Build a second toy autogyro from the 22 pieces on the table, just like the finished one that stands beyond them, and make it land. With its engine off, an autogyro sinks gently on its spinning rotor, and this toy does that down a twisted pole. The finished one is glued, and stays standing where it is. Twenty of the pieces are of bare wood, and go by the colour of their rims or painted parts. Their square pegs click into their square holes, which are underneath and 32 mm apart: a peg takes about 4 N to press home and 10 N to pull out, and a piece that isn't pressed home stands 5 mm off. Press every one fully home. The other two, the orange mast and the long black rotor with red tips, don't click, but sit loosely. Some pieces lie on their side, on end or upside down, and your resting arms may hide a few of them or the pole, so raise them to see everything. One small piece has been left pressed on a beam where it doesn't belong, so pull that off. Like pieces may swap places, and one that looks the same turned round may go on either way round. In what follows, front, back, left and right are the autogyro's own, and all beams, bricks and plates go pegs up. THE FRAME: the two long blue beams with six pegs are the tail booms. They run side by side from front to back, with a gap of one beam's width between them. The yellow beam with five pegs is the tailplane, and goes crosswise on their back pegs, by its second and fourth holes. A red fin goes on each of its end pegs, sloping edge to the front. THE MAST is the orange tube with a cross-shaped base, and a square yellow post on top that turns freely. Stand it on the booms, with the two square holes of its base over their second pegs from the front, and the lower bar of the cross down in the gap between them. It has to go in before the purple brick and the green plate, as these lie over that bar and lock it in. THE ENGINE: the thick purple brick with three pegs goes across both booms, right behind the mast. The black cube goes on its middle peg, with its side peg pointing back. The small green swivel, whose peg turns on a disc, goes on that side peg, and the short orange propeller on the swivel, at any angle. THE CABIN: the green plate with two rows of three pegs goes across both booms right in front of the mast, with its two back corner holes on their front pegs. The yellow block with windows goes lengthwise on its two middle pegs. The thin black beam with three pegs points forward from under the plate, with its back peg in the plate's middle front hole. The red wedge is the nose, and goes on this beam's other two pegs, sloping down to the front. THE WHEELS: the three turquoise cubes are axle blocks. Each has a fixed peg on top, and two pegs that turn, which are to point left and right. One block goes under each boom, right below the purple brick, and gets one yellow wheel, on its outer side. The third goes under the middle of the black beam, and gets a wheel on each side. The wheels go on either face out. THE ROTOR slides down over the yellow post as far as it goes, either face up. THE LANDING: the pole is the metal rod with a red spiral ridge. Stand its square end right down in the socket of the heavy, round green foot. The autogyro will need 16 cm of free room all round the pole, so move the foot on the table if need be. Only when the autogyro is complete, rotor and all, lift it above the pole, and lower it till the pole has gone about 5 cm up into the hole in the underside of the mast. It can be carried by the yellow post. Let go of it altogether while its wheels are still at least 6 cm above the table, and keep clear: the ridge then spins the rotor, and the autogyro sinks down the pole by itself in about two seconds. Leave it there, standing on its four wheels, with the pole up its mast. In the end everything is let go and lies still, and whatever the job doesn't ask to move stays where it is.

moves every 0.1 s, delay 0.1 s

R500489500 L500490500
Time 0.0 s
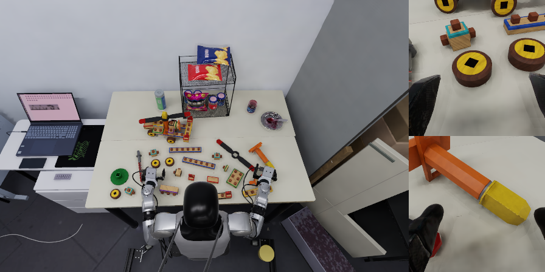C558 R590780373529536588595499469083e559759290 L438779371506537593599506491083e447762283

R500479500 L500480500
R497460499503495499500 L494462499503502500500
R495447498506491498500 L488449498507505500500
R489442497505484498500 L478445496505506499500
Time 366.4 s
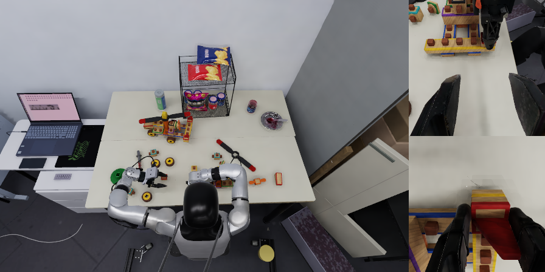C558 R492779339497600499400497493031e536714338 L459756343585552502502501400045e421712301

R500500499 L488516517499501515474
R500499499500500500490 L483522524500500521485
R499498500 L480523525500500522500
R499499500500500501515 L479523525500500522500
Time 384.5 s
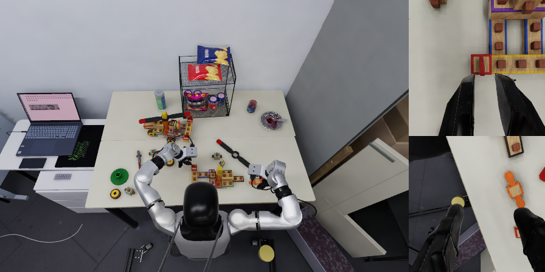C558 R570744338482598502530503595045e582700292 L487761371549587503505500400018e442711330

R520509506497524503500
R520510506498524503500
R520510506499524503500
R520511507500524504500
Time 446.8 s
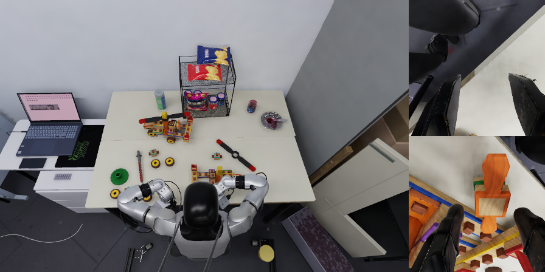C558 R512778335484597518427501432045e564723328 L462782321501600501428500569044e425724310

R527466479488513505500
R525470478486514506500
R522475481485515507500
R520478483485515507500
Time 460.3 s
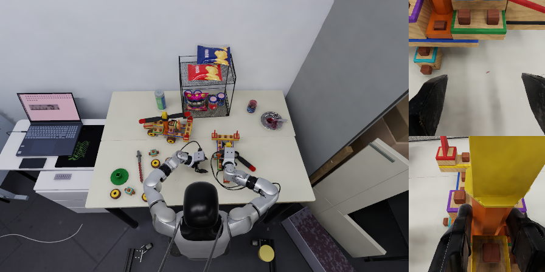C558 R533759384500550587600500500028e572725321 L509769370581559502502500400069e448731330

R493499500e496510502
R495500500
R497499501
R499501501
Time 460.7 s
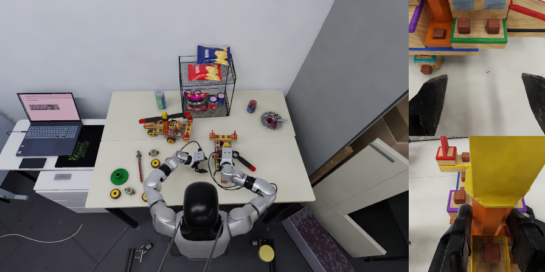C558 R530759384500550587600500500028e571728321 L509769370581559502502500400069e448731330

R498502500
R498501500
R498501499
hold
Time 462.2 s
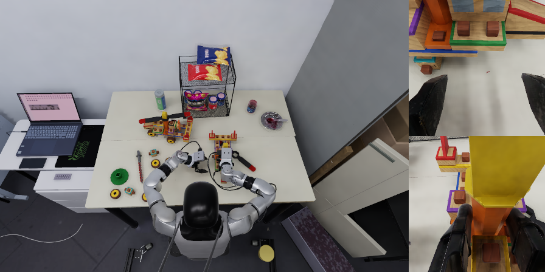C558 R530760384500549587600500500028e570728322 L509769370581559502502500400069e448731330

R502502500
R501503500
R500502501
R501502501
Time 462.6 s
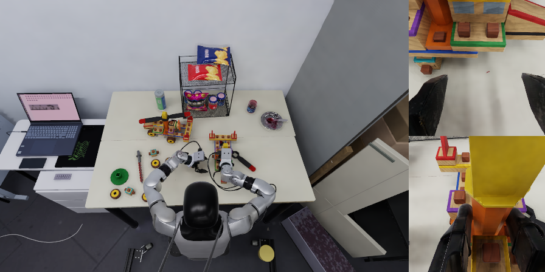C558 R530760384500549587600499500028e570729321 L509769370581559502502500400069e448731330

R501502501
R502501501
R502501502e500506497
R502501501e501507496
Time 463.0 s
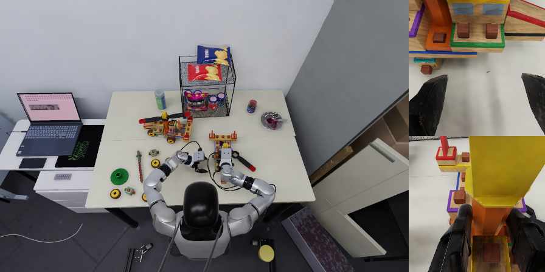C558 R530761384501549587600499500028e570729321 L509769370581559502502500400069e448731330

R503500500
R502497500
R500499499
R499499499
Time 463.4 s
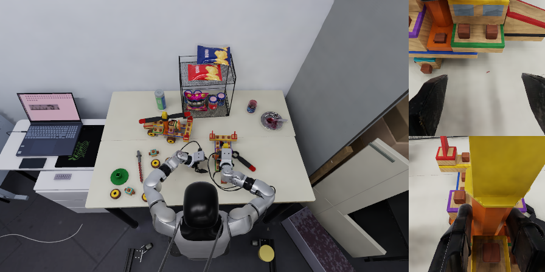C558 R530761384500549587600499500028e570731321 L509769370581559502502500400069e448731330

hold
R499499500
R498500501
R499501501
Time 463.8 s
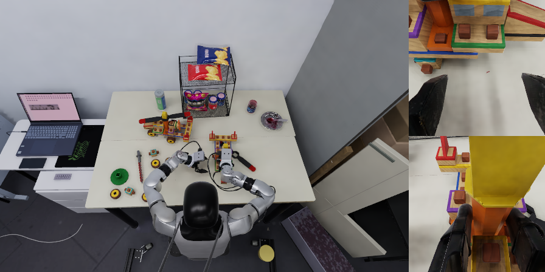C558 R530761384501549587600499500028e570731321 L509769370581559502502500400069e448731330

R501502501
R502501501
hold
hold
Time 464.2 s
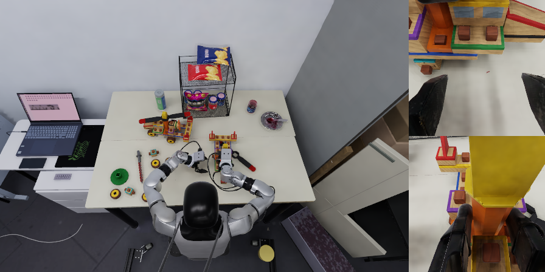C558 R530761384501549587600499500028e570731321 L509769370581559502502500400069e448731330

hold
R501503500
R501506500498500499490
R501509500
R501508499
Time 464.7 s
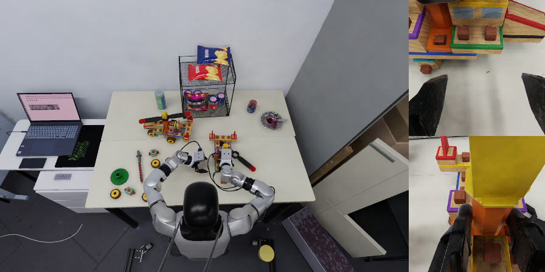C558 R530762385501549587600499500028e570731321 L509769370581559502502500400069e448731330

R500510498497500498490
R501513497495500498490
R501512497496500498490
R500510496496499498490
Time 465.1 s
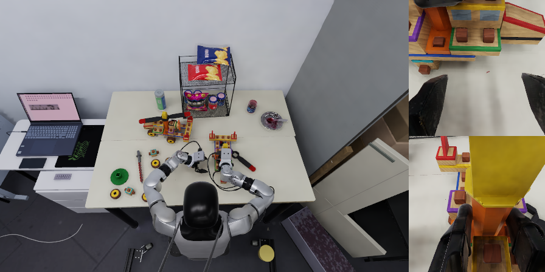C558 R530763385501549587600499499028e569732321 L509769370581559502502500400069e448731330

R500508496497499499490
R500508496497499499490
R500508496497499499490
R501508496497500499490
R501508496497500499490
R501507496497500499490
R500507496497499499490
R500507497497499499490
R500506497
R501506497
R501505497
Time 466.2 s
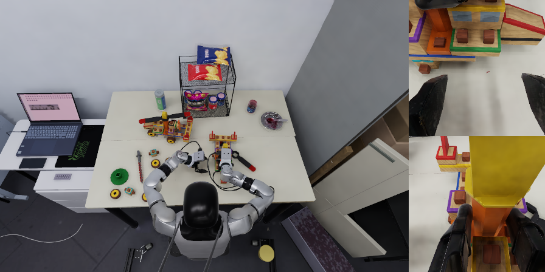C558 R530763385501549587600499500028e569732321 L509769370581559502502500400069e448731330

R500505498
R500505498
R500505498
R500505498
R500504498
R500504498
R500505498
R500505498
R500504498
R500502498500500499490 L486501504501495499460
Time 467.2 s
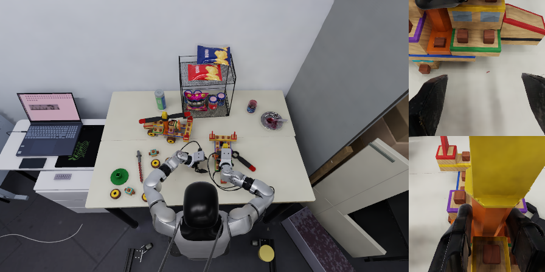C558 R530763385501550587600499500028e569732321 L509769370581559502502500400069e447731330

R500500499501500500490 L471501508501490499460
R500497499 L463501509502488498471
R500497499 L478499504501492497490
R500496500502500501490 L479499504502490496500
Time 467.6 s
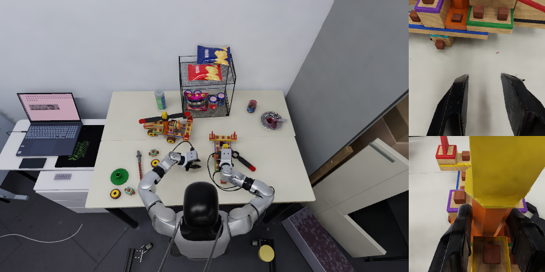C558 R530763385500550587600499500028e569732321 L499770373580559512513502401029e441731327

R500495501 L472499507503487495500
R500494502503500501490 L471500507503487496500
R500488502 L473498508505485495500
R500482502 L470498508507482495500
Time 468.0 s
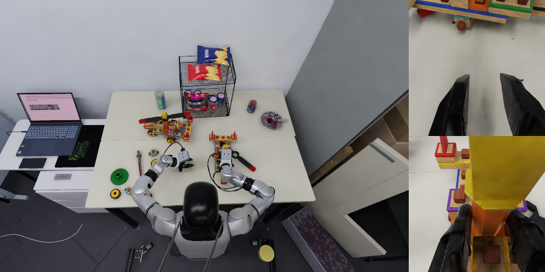C558 R530763384500550587600499500028e570731320 L489770376578556526528505404028e435731321

R508472502 L466499509508480495500
R516463504504501502490 L469497509509480495500
R526462507506501503490 L472496509508480495500
R530463511508501504490e517484482 L474497508508481495500
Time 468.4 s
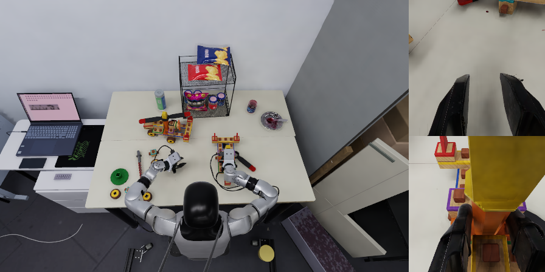C558 R536762382502555584600495501028e573728319 L476771378571550549550513414028e429732314

R522467511509500504490e512490485 L482497506506486495500e494507486
R510473511509500504490 L481498505505485495500
R501472513510500504490 L476498507506481495500
R499473513510501504490 L475498506506479495500
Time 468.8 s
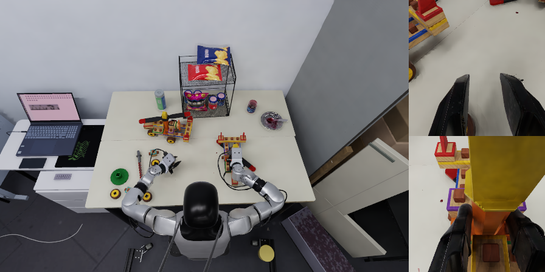C558 R543759382501556583600497501028e577724314 L469770381562543566567516427028e427734308

R501474512510502503490 L473498507506478494500
R501475512510502503490 L474498506505478493500
R501475512510502503490 L473499506505477493500
R501479510508502502490 L474499505504477492500
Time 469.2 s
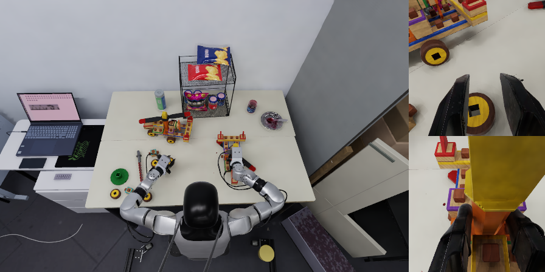C558 R543757383500554584600498501028e577724314 L460770383544535583584516448028e426736304

R500485506505501501490 L475500505504478492500
R500492503e499506500 L474501504503478492500
R500497501e499508499 L473502504503477493500
L472503504502477493500
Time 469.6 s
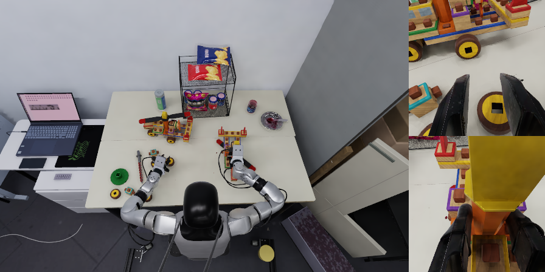C558 R543753385500549587600500500028e577724314 L451769385523527594596510473028e426738302

L472503503501477493500
L470504503500478494500
L471505502499480495500e505511497
L476506500498484497500e505510497
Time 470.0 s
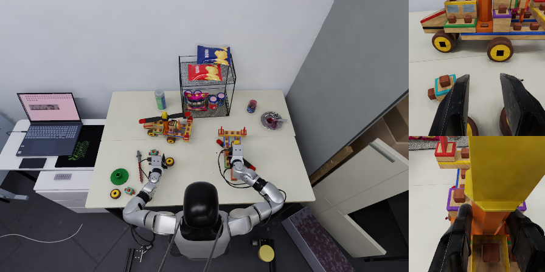C558 R543752385500549587600499500028e577725314 L443769388500523597600503499028e428741302

L479506499497487498500
L482504499498490500500
Re499508499 L486506499498491499500
Re499509499 L488505499498492499500
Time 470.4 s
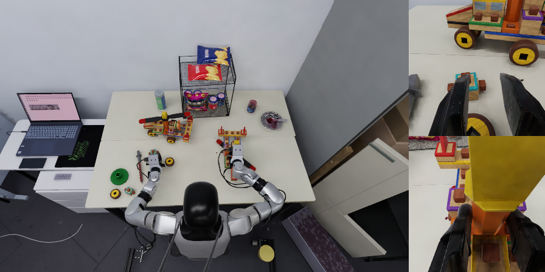C558 R543753385500549587600499500028e577726314 L437769388486524596599500514028e429743302

L489505500498493499500
R501497501 L488505500498494499500
L489505499498494499500
L492504498498495500500
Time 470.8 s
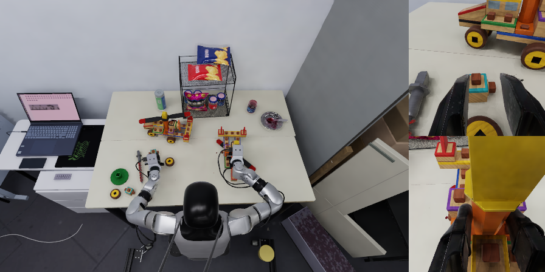C558 R543753385500549587600499500028e577728314 L434769389480526595598499521028e430744303

L496504498498497500500
L498504498
L499504498
R500502499 L499504498
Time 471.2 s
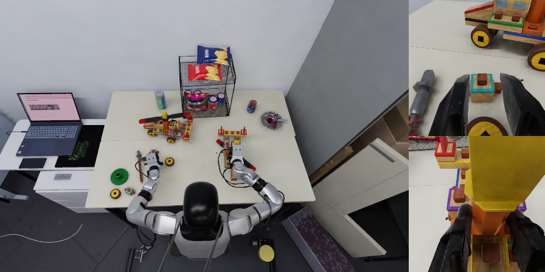C558 R543752385500548588600499500028e576728314 L432769389477526594597499524028e430744303

L499503498
L499503498
L499503498
L499502498
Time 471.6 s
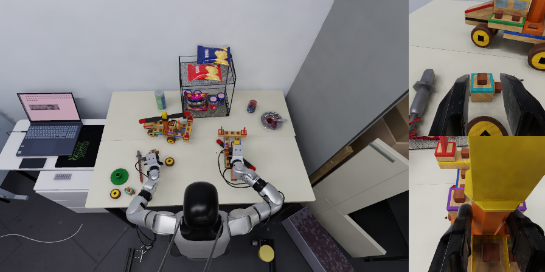C558 R543753385500549587600499500028e577728314 L432770389476527593597499525028e430744303

L499502499
hold
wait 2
L499504504
L498508508
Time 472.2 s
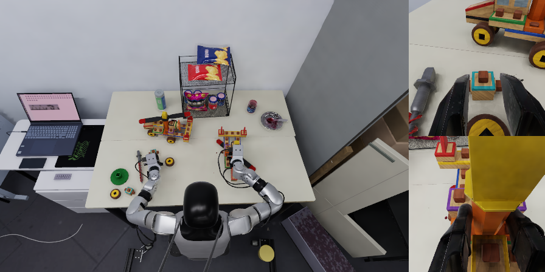C558 R543753385500549587600499500028e577728313 L432771389476527593597499525028e430744303

L497512513
L497513516
L496512516
L496510514
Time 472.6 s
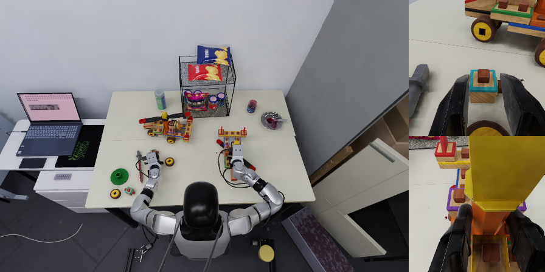C558 R543753385500549587600499500028e577728313 L431775393476528593597498526028e434747307

L497507510
L499504507
L500501504
L502499504
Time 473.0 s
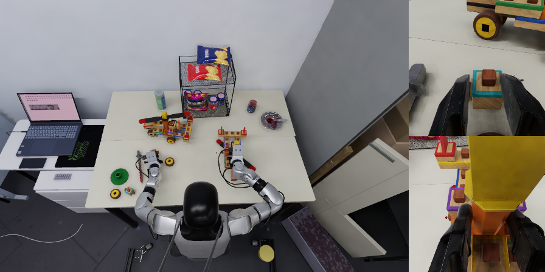C558 R543753385500549587600499500028e577728313 L430778396475528593596498527028e437748310

L503498503
L504498503
L505497503501502501472
L504497503501502501472
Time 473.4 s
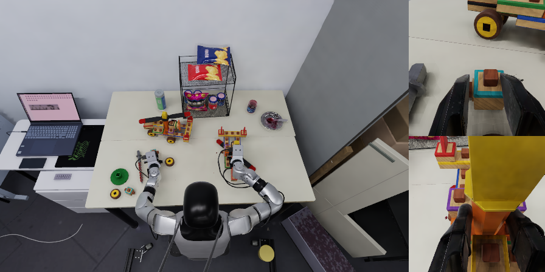C558 R543753385500549587600499500028e577728313 L429779396475528593596499526022e437748310

L504498502501502501485
L502498501500501501488
L501499501500500500488
L501499501500500500488
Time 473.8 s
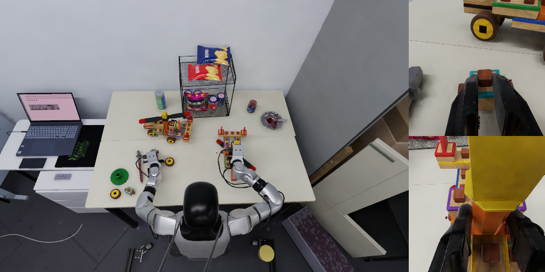C558 R543753385500549587600499500028e577728313 L430778396476528593597499525013e437748310

L500489500
L500481500
L508478494500508499490
L514482488499514498490
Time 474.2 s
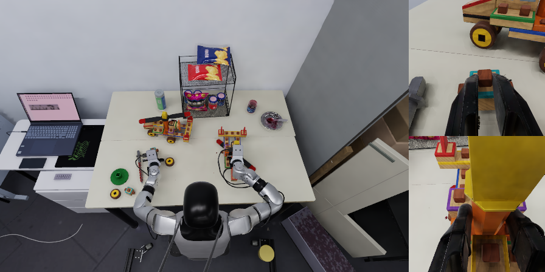C558 R543753385500549587600499500028e577728313 L431774397477526594597501523013e435746309

L520486484499519498490
L525488484500521498490
L523490483500522498490
L522490483500522499490
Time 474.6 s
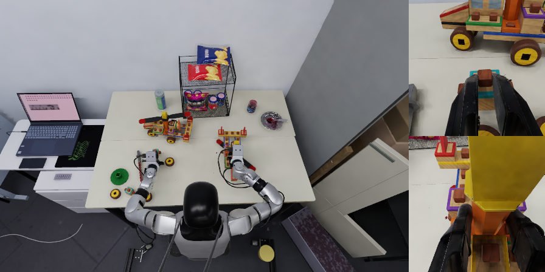C558 R543753385500549587600499500028e577728313 L436769391499528596600501501013e428741304

L521491483501521498490
L521493483501521498490
L519494483500520498490
L518494483500520499490
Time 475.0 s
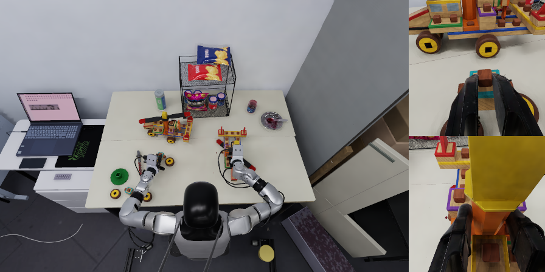C558 R543753385500549587600499500028e577728313 L444767385525528593597500474013e425738300

L518496482500521499490
L518498482500521499490
L516500482500520500490
L514502482500520501490
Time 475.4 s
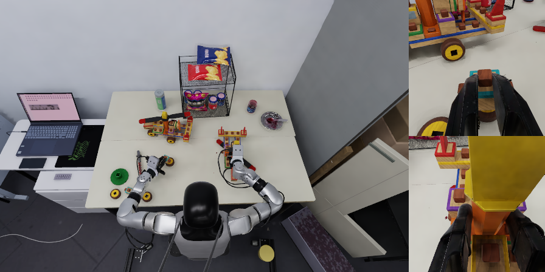C558 R543753385500549587600499500028e577728313 L452765380549527583586499449013e424736298

L514503481500520501490e501505498
L514504482500520501490e503506500
L514504483500520500490
L513505483500519501490
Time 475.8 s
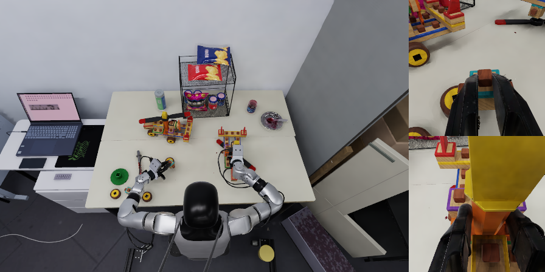C558 R543753385500549587600499500028e577728313 L459766373569527567570499428013e424737299

L515506482500520500490
L516509481500520500490
L515511482500520500490
L513512484500518501490
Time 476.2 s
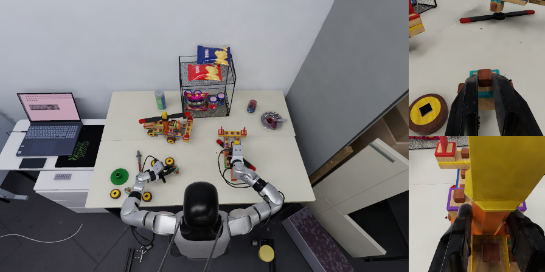C558 R543753385500549587600499500028e577728313 L466768367584527546548500412013e426739302

L507510489499512501490
L503512492499507500490
L501513495499504500490
L500512497
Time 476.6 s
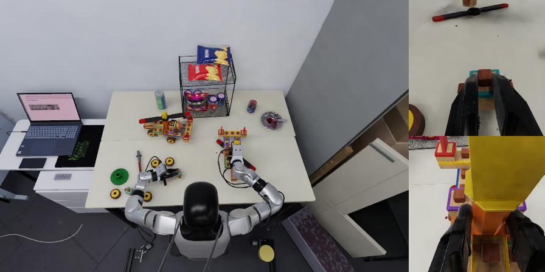C558 R543753385500549587600499500028e577728313 L470772362591528532533500406013e429742305

L499510498500501500490
L500509498500502499490
L500509499
L498508499500501500490
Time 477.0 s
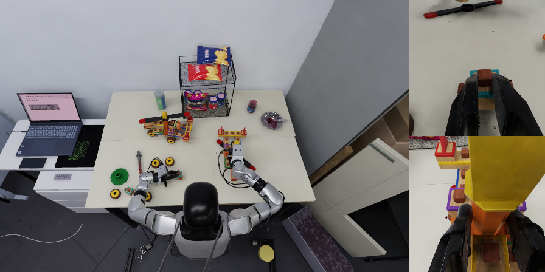C558 R543753385500549587600499500028e577728313 L471776361592527529530500405013e432745306

L499508498
L499506499
L499503499
L498501500
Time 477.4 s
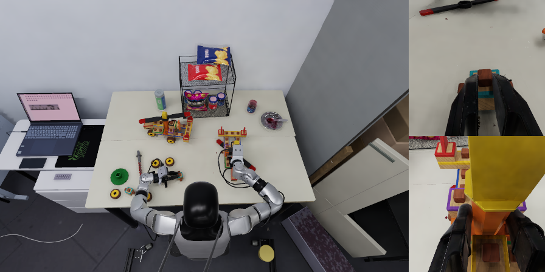C558 R543753385500549587600499500028e577728313 L471778361592528527528501404013e433746307

hold
hold
hold
R493496487500493500490 L499500500499500499515
R487492474500485500490 L499500500499500499515
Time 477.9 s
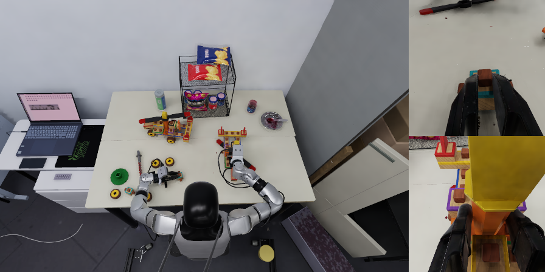C558 R543753384500549587600499501028e577727313 L471778361592528527528501404013e433746307

R486492476500486500490 L499500501499500499512
R481491477500484501490 L494493499
R479491476500482501490 L487487496
R481492474500482500490 L482476493499500503500
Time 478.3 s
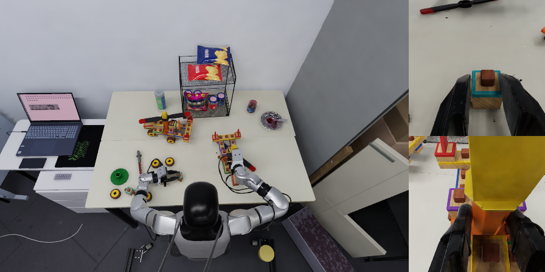C558 R539750376485548586598499518028e581723307 L469777361592528527528500404026e432745307

R480494477500482501490 L480469492498500505500
R481494482500485502490 L484468492498500506500
R482494483500484501490 L489466493496500509540
R480493482500483501490 L489465493495500514540
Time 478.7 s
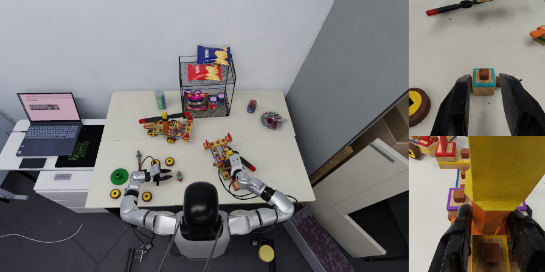C558 R532748368467549581592499539028e583717303 L462767358589536527529501404033e425735302

R486496485500487501490 L494474494495501511530
R484497485499486501490 L498477495496501511511
R482497484499483501490 L496477496495500515500
R478496482500480500490 L494476495494499520500
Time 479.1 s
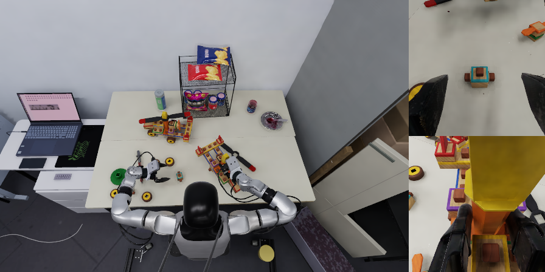C558 R526745362452548573583499555028e583714300 L459758356582551524528500404069e421723300

R477498481499479500490 L496481495493499520500
R477498482499479500490 L494489494493499521500
R477499483499479500490 L491493494493499522500
R477501484499479500490 L491498496495499515500
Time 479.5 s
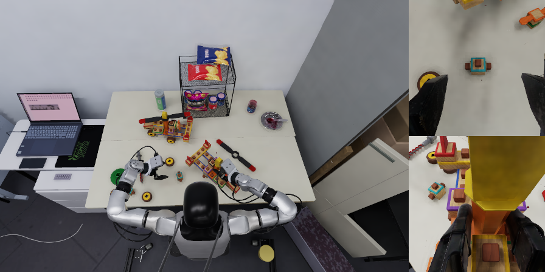C558 R518743355434548558566498576028e583713301 L458750355568570520527500404069e421714299

R477503485498479500490 L493501498498498508500
R478506487497480500490 L494502500499498503500
R478507488497480500490 L496500501
R478508489497480500490 L496499502
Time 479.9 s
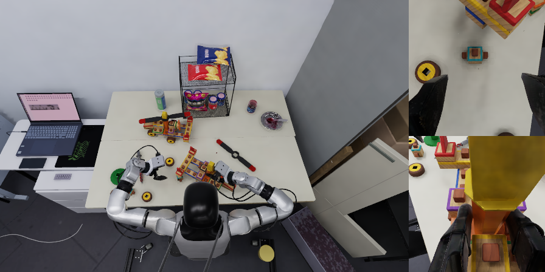C558 R509742350421547539542497591028e581717306 L457750353562577517528499404069e421712299

R478509490497480499490 L497499502
R477510491497480499490 L498499502
R477511492497480499490 L498499502
R477514493497480499490
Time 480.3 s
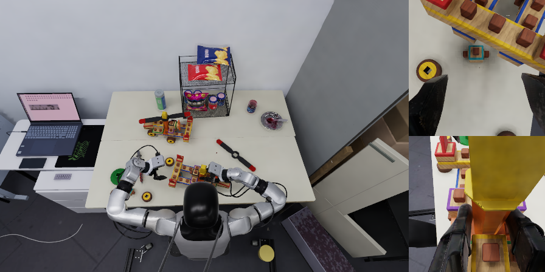C558 R500744346414548516517497599028e577722315 L456750354561577518528500404069e421712299

R476515495497480499490
R476517497497480499490
R477516499498482500490
R483514500498486500490
